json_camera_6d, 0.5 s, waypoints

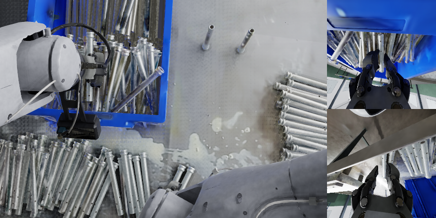R 32 180 937, 6 5 100, -88 -47 7, 21. L -137 -74 876, 15 -4 99, -99 -5 15, 11. Camera 968, 0 -16 -99
{"right": {"position": [0.032, 0.180, 0.937], "rotation": [-0.471, 0.882, -0.018, -0.880, -0.469, 0.072], "gripper": 0.021}, "left": {"position": [-0.137, -0.074, 0.876], "rotation": [-0.039, 0.998, 0.049, -0.988, -0.046, 0.150], "gripper": 0.011}}

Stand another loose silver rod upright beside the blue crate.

{"right": {"position": [0.033, 0.180, 0.939], "rotation": [-0.463, 0.886, -0.018, -0.884, -0.461, 0.074], "gripper": 0.000}, "left": {"position": [-0.137, -0.074, 0.876], "rotation": [-0.037, 0.998, 0.048, -0.988, -0.044, 0.150], "gripper": 0.000}}
